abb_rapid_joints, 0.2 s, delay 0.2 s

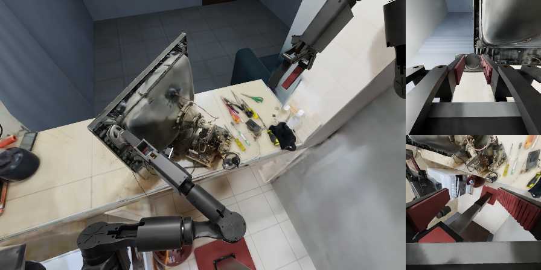R joints -19 50 91 -61 79 127 26, 528 -211 495, -13 49 -86, 21 -84 -51, 86. L joints 28 91 -17 -88 32 137 -2, 528 250 430, 84 54 0, 0 0 -100, 33. Camera 228 127 864, 49 -16 -86, -32 -95 0
T_ROB_R: MoveAbsJ [-18.8,49.8,90.9,-61.3,79.4,127.5,25.6], vmax, fine, tool0;
T_ROB_R: g_MoveTo 85.6;
T_ROB_L: MoveAbsJ [27.7,90.9,-17.2,-88.4,32.2,137.3,-1.9], vmax, fine, tool0;
T_ROB_L: g_MoveTo 33.0;

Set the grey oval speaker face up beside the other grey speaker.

T_ROB_R: MoveAbsJ [-11.4,48.5,86.1,-54.2,83.6,125.7,26.5], vmax, fine, tool0;
T_ROB_L: MoveAbsJ [28.0,90.7,-16.9,-88.3,32.2,136.9,-2.0], vmax, fine, tool0;
T_ROB_L: g_MoveTo 25.6;
